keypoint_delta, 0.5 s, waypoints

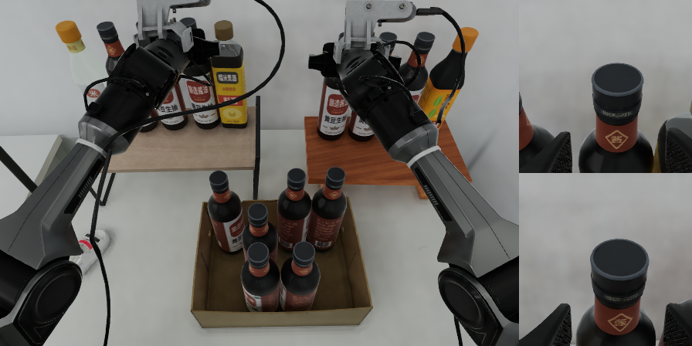R 147 353 538, 8 40 91, 100 0 -8, 50. L -146 321 546, 0 34 94, 100 -3 0, 51. Camera 708, -3 79 61, 100 4 0

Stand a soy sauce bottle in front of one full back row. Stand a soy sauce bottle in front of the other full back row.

R501492490495498501504500500 L500500500505500500496500500
